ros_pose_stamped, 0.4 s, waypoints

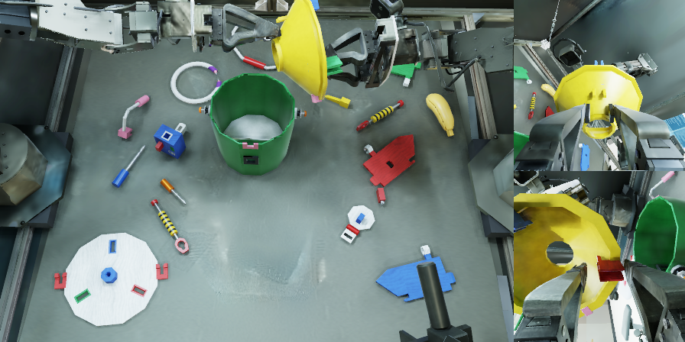R 109 -74 227, -8 99 -7, 16 -5 -99, 37. L 109 3 302, 11 -99 -6, -55 -11 83, 35. Camera -374 3 836, 44 2 -90, 3 -100 -1
right_pose: {position: {x: 0.1094, y: -0.0742, z: 0.2274}, orientation: {x: -0.725, y: -0.087, z: -0.027, w: 0.683}}
right_gripper: {position: 0.0369}
left_pose: {position: {x: 0.1091, y: 0.0033, z: 0.3019}, orientation: {x: 0.706, y: -0.174, z: 0.238, w: 0.644}}
left_gripper: {position: 0.0346}

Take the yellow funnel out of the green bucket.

right_pose: {position: {x: 0.1148, y: -0.1405, z: 0.2501}, orientation: {x: -0.750, y: -0.238, z: -0.087, w: 0.611}}
right_gripper: {position: 0.0362}
left_pose: {position: {x: 0.0354, y: -0.0172, z: 0.2651}, orientation: {x: 0.851, y: -0.109, z: 0.130, w: 0.496}}
left_gripper: {position: 0.0000}
